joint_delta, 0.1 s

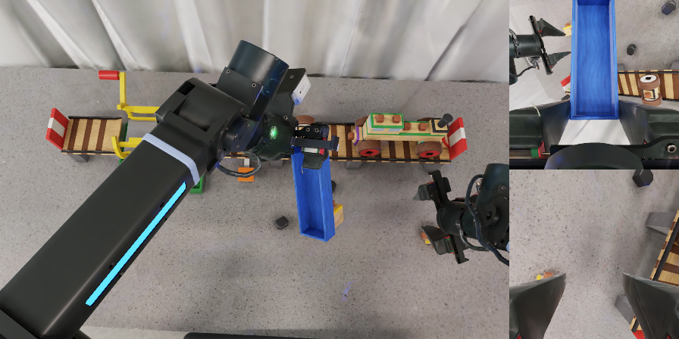R joints -22 101 45 -20 -16 52, 310 -321 115, 31 17 -94, 90 28 35, 58. L joints -33 113 103 -52 28 -21, 361 -77 315, 9 -62 -78, 35 75 -56, 52. Camera 150 3 845, 33 1 -94, -1 -100 -1

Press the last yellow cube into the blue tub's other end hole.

R426593587389465462499 L525539505467638537459
